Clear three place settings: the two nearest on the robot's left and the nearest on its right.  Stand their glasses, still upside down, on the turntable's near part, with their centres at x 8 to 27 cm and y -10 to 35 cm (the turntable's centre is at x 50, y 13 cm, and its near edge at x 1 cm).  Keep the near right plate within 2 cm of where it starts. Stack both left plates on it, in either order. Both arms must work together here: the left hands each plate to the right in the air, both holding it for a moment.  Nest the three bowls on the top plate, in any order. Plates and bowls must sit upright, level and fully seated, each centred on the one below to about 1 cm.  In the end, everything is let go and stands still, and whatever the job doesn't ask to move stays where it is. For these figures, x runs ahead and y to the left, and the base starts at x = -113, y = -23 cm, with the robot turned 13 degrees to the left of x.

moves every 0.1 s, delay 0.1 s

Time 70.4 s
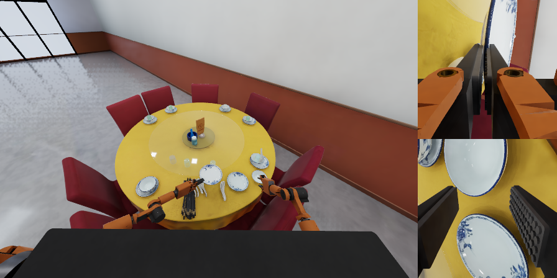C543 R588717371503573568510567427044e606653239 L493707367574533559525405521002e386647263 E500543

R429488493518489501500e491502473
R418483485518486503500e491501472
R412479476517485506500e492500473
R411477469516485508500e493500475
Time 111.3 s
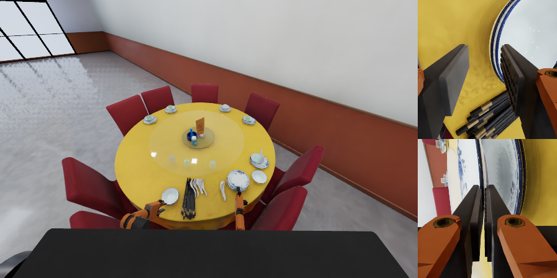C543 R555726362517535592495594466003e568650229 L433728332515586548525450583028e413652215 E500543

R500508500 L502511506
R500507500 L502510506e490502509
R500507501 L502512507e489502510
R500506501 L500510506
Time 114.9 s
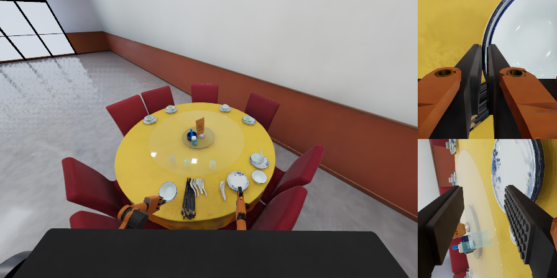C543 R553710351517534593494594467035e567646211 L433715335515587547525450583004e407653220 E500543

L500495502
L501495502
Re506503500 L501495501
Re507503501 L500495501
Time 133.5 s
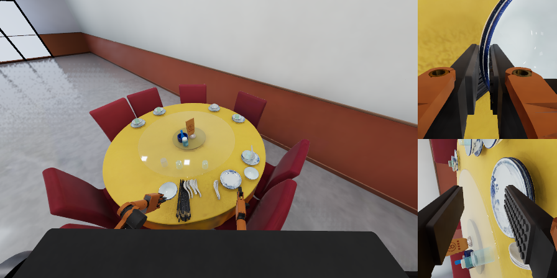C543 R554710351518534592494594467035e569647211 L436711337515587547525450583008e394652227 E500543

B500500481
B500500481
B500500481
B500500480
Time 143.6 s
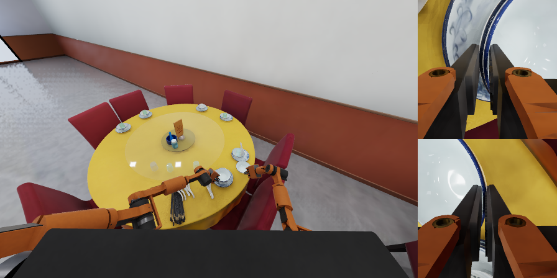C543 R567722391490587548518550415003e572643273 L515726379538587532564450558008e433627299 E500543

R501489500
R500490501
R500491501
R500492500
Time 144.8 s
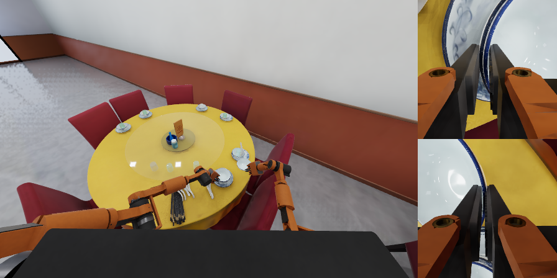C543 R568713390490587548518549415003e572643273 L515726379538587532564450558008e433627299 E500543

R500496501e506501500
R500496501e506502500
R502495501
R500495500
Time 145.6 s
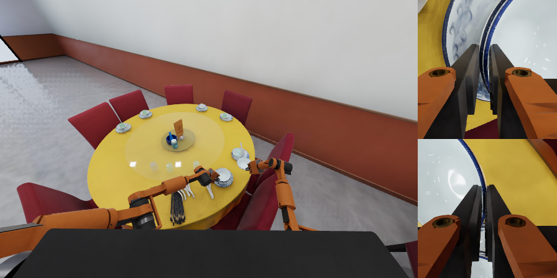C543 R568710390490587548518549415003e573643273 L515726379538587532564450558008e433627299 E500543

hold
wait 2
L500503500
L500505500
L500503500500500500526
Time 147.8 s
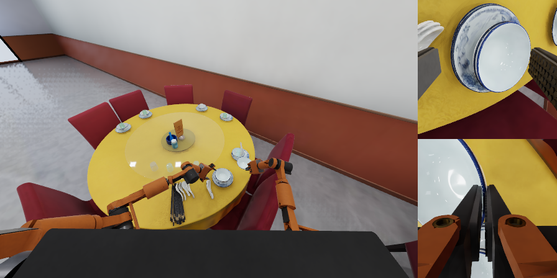C543 R568709390490587548518549415003e573643273 L502708381544582538561442554071e411636294 E500543

L493497504501500499500e495505494
L494497504502500498500e496505494
L493498502
L494498502
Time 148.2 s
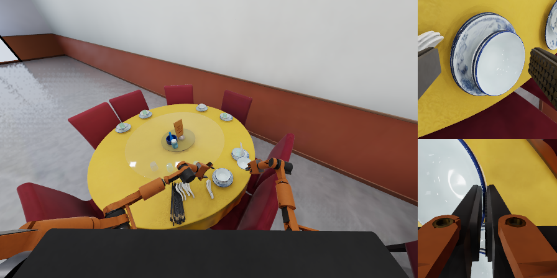C543 R568709390490587548518549415003e573643273 L500707382545580540560440553071e409637293 E500543

L495497503501500499500
L497498502
L497499501
L497499501501500499500
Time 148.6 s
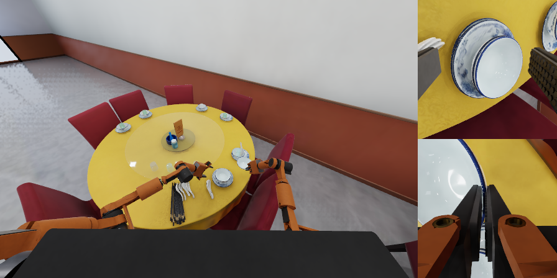C543 R568709390490587548518549415003e573643273 L498706383546579540559439552071e407637293 E500543

L496499502
L496499502
L497498502
L497498502501500499500
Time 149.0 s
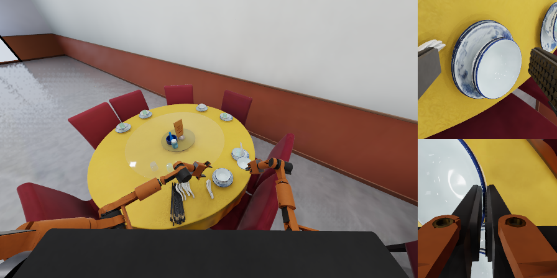C543 R568709390490587548518549415003e573643273 L497705384547578541559438552071e405637292 E500543

L497498502
L496499502
L496499501501500499500
L497499502
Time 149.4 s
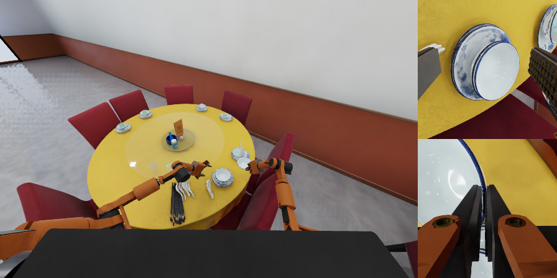C543 R568709390490587548518549415003e573643273 L496704385548577542558436551071e404637292 E500543

L496499502
L498499501
hold
hold
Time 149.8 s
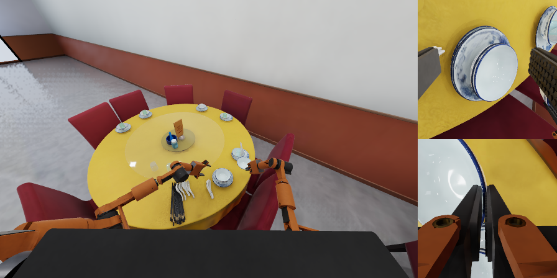C543 R568709390490587548518549415003e573644273 L495704385548577542558436551071e402638292 E500543

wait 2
R496500500e500501500
R483498498e499501498
R467495495e498503496
R453494490e498504494
R445496484e499505493
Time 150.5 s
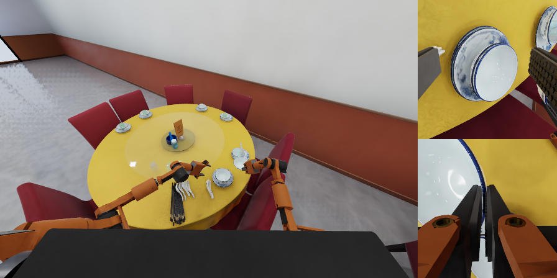C543 R555708388490587548517549415003e573644272 L495704385548577542558436551071e402638292 E500543

R442498479e500505493
R445501476e501505493
R453503475e501504493
R465504477e501504494
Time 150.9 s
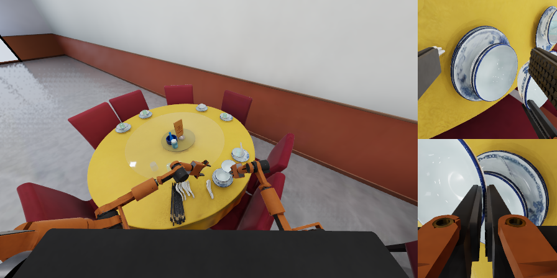C543 R532708379490587548517549415003e572646270 L495704385548577542558436551071e402638292 E500543

R479504485e502503496
R492502494e501501498
hold
hold
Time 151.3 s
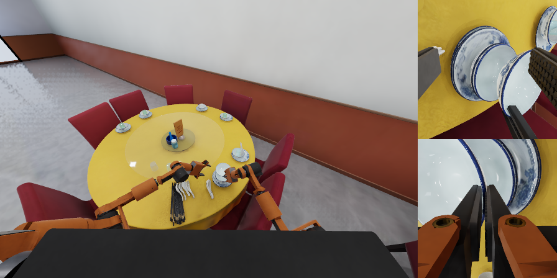C543 R526709375490587548518549415003e573646269 L495704385548577542558436551071e402638292 E500543

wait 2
R500506500
R501512500
R501511500
R500511500
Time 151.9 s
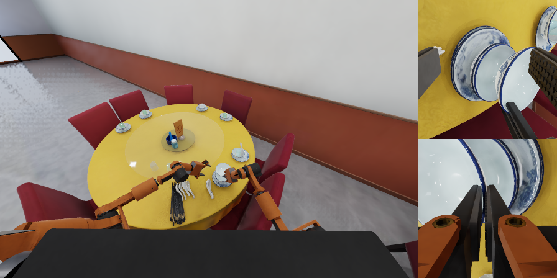C543 R527712376490587549518549415003e573646269 L495704385548577542558436551071e402638292 E500543

R500513500
R500513500
R500512500
R500511500
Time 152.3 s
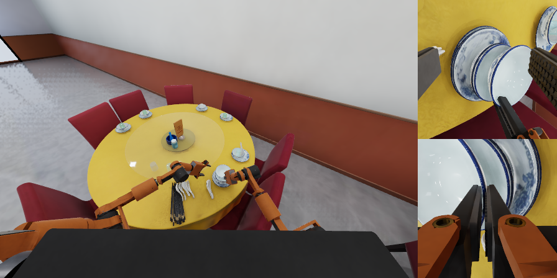C543 R527716376490587549518550415003e573647268 L495704385548577542558436551071e402638292 E500543

R500506500501500500524
R500502500500500500524
R500501500500500500519
R501500500
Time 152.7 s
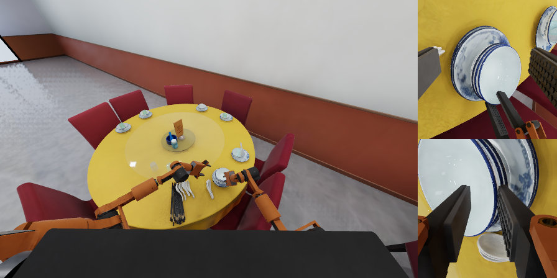C543 R526718376490587549518550415025e573647268 L495704385548577542558436551071e402638292 E500543

hold
hold
hold
R500500499503500501500
R500500498506500501500
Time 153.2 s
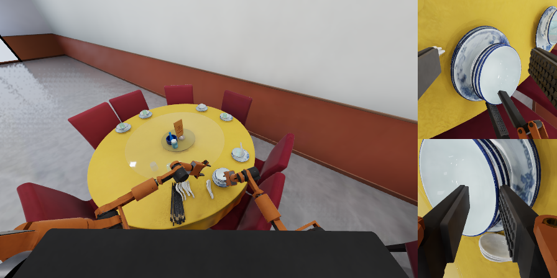C543 R526717376489585552517553417025e574648264 L495704385548577542558436551071e402638292 E500543

R501501495511500502500
R502500494515500503500
R503504493514500503500
R502506494512500503500
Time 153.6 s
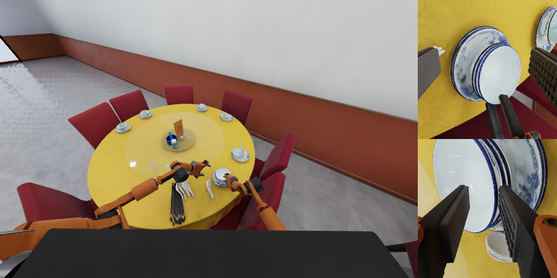C543 R527718375486572568514569429025e578652254 L495704385548577542558436551071e402638292 E500543

R501511495507500502500
R501514497
R500511499
R500510500
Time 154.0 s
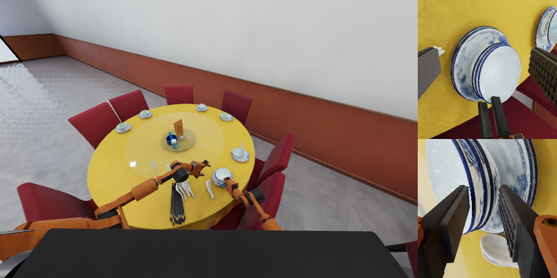C543 R527723373485569571514572432025e579653249 L495704385548577542558436551071e402638292 E500543

R500512500
R500508500
R500503500
R501494498
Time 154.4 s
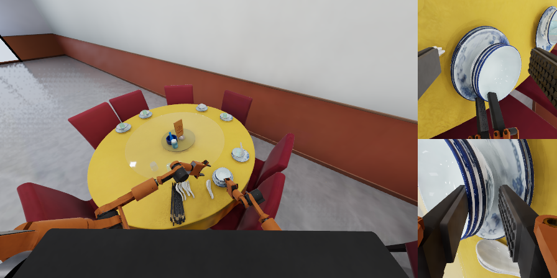C543 R527724374485569571514573433025e579653248 L495704385548577542558436551071e402638292 E500543

R502487495
R504478483
R507473472
R506480475499500499518
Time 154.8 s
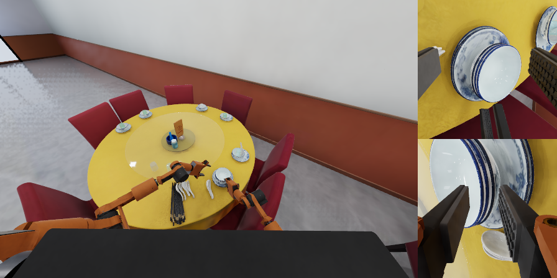C543 R528715368486569571514573433025e581653244 L495704385548577542558436551071e402638292 E500543

R505487483499500499518
R502494492500500500513
R501500498
hold
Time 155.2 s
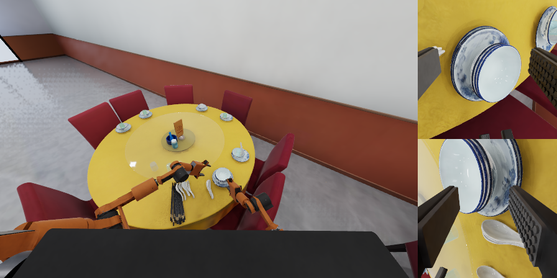C543 R529712364486569571514572433042e582654239 L495704385548577542558436551071e402638292 E500543

hold
hold
hold
hold
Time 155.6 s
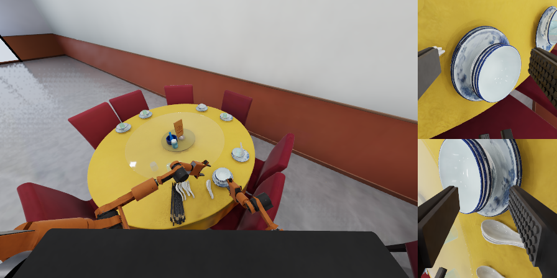C543 R529712363486569571514572432042e582654239 L495704385548577542558436551071e402638292 E500543

hold
hold
hold
hold
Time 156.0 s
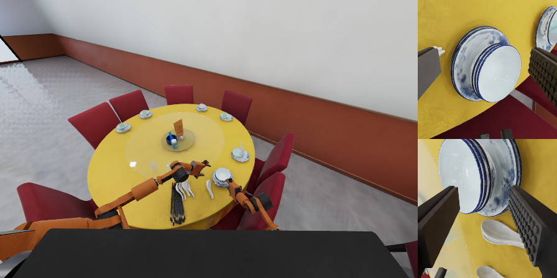C543 R529712363486569571514572432042e582654239 L495704385548577542558436551071e402638292 E500543

hold
hold
hold
hold
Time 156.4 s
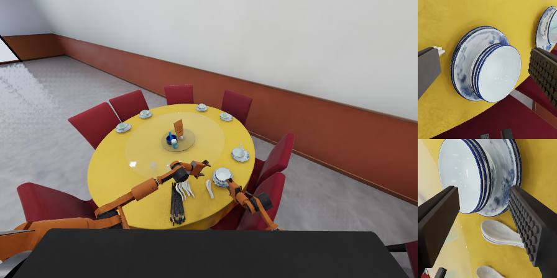C543 R529712363486569571514572432042e582654239 L495704385548577542558436551071e402638292 E500543

done
